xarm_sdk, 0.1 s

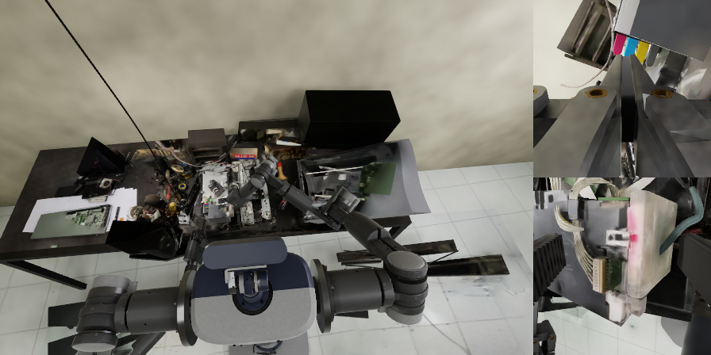R 470 123 139, 16 46 -88, 5 -89 -46, 73. L 411 239 129, 98 -15 -14, -19 -39 -90, 0. Camera -122 -37 1300, 54 -3 -84, -9 -100 -3
right.set_servo_cartesian([470.2, 123.3, 139.3, -152.5, -9.3, -1.7])
right.set_gripper_position(825)
left.set_servo_cartesian([411.3, 239.4, 129.2, -98.6, -24.3, -95.2])
left.set_gripper_position(0)

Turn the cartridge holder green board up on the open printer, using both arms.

right.set_servo_cartesian([469.5, 128.7, 131.2, -152.5, -9.1, -1.7])
right.set_gripper_position(845)
left.set_servo_cartesian([439.6, 236.7, 117.5, -100.9, -18.0, -95.9])
